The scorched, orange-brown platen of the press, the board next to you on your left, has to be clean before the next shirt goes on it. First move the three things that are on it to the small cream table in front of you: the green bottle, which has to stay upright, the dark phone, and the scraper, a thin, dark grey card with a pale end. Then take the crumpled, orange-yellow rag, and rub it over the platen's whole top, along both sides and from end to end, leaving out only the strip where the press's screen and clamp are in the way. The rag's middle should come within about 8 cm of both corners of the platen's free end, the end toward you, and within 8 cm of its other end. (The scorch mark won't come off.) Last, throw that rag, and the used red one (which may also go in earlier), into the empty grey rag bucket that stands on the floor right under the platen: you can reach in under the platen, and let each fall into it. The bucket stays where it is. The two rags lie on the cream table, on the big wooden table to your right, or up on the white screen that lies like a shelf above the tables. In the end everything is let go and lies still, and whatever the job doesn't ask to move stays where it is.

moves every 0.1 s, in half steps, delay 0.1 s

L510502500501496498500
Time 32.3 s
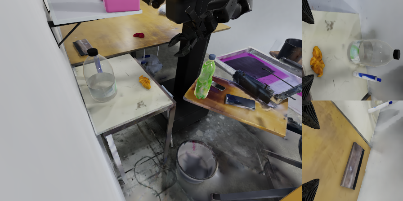C545 R418602630457558431416502554095e519583636 L525603441421559482476497597095e634561513

L520504499502490497500
L552510495506474492500e513460538
L578516493509462487500e519438550
L612518489514450480500
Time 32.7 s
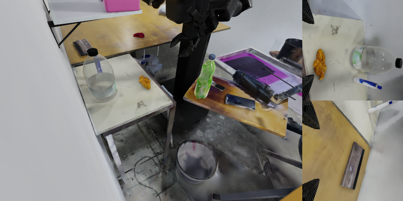C545 R418602630457558431416502554095e519583636 L533605440428563472460495591095e636553518

L623510487515442479500
L631500476514440476500e536372511
L625488470515442479500
L619474451511442481500
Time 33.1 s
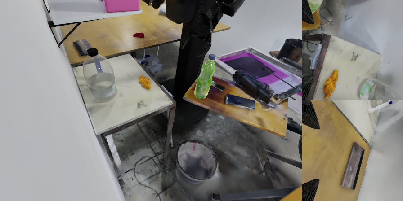C545 R418602630457558431416502554095e519583636 L553605437449574456428491569095e641536522

L612464436505438482500e518438466
L589470430501448484500e525442442
L571486439505458486500
L536506452503476492500
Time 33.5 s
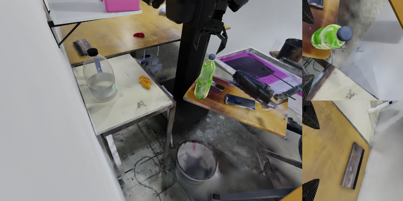C545 R418602630457558431416502554095e519583636 L573600425478581445406498534095e644526516

L512522462501492496500
L499520484
L496508495
L498500499
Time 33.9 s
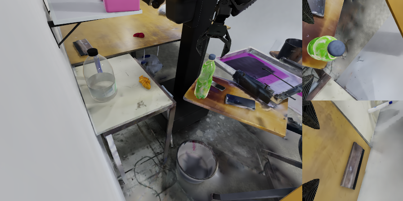C545 R418602630457558431416502554095e519583636 L576603419484582445404500527095e646527507

hold
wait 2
L498510492
L499522484
L496536478
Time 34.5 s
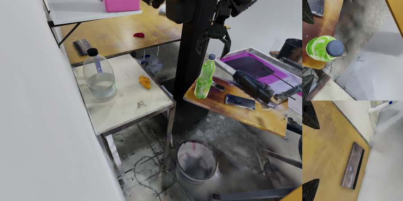C545 R418602630457558431416502554095e519583636 L576604418485582445404501527095e646528506

L494544474
L493540478
L494534484e500508471
L496518492e502498482
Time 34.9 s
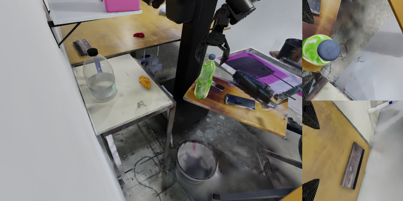C545 R418602630457558431416502554095e519583636 L575611413485582444404500527095e646533501

L499510502
hold
hold
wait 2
L499502502500498500460
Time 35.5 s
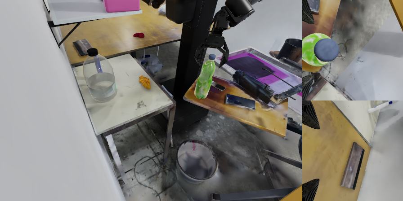C545 R418602630457558431416502554095e519583636 L575613412484582445404500527095e646533499

L499502502500498500460
L497500501500498500460
L498498499500500500460
L498498499500500500460
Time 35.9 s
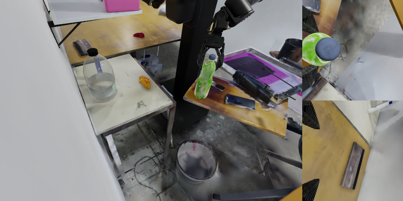C545 R418602630457558431416502554095e519583636 L575613412485582445404500526060e646533499

L500500500500500500460
L500500500500502500460e502484497
L500500500500502500460e503482495
L494482498
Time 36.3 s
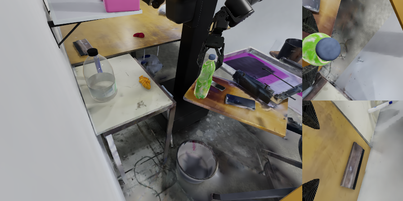C545 R418602630457558431416502554095e519583636 L575613412484582445404500527059e646532498

L483462496
L443454480497516501490
L410460472497528501490
L380476463497536501490
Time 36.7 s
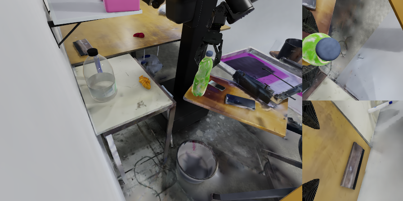C545 R418602630457558431416502554095e519583636 L565607411480583448407500536059e645530486

L366486459497540501490
L356494459497540501490
L356494459497536501490
L355500464499532502490
